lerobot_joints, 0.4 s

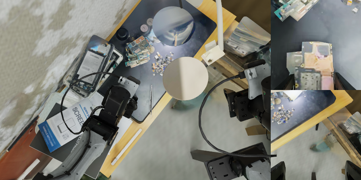R joints 4 52 67 -69 5 2, 221 -307 258, 60 -3 -80, 0 -100 4, 72. L joints -46 113 63 2 -3 1, 345 -31 33, 50 -43 -75, -70 -71 -6, 47. Camera 178 -8 960, 17 -6 -98, -31 -95 0
{"right_j1.pos": 4.4, "right_j2.pos": 51.8, "right_j3.pos": 67.2, "right_j4.pos": -68.8, "right_j5.pos": 4.5, "right_j6.pos": 2.4, "right_grip.pos": 73, "left_j1.pos": -45.9, "left_j2.pos": 113.0, "left_j3.pos": 62.5, "left_j4.pos": 1.7, "left_j5.pos": -3.2, "left_j6.pos": 1.5, "left_grip.pos": 48}

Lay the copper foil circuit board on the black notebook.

{"right_j1.pos": 42.7, "right_j2.pos": 41.3, "right_j3.pos": 51.4, "right_j4.pos": -69.4, "right_j5.pos": 35.6, "right_j6.pos": 39.4, "right_grip.pos": 49, "left_j1.pos": -46.2, "left_j2.pos": 110.1, "left_j3.pos": 66.1, "left_j4.pos": -6.4, "left_j5.pos": -3.1, "left_j6.pos": 1.0, "left_grip.pos": 36}
